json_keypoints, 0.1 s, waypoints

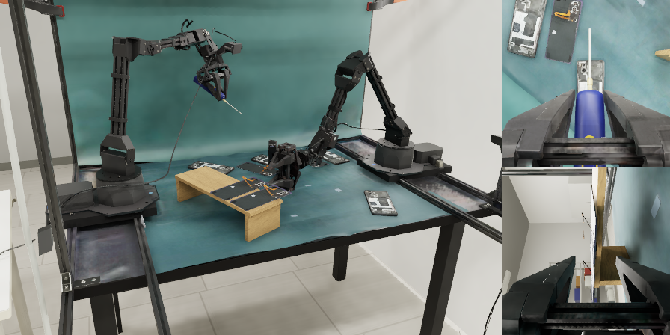R -78 47 89, -38 92 -3, 1 -2 -100, 42. L 225 101 271, -29 -25 -92, -70 71 3, 27. Camera -1128 477 553, 88 -31 -36, -33 -94 1
{"right": {"points": [-32.0, -64.1, 92.5, -78.5, 47.3, 120.4, -77.8, 45.8, 58.3]}, "left": {"points": [260.1, 131.6, 381.5, 208.8, 118.1, 271.3, 241.8, 84.8, 270.0]}}

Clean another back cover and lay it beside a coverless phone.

{"right": {"points": [-34.3, -53.4, 91.7, -79.9, 58.2, 120.2, -79.1, 57.2, 58.5]}, "left": {"points": [259.5, 131.8, 382.3, 217.9, 108.5, 271.7, 232.0, 94.3, 271.2]}}
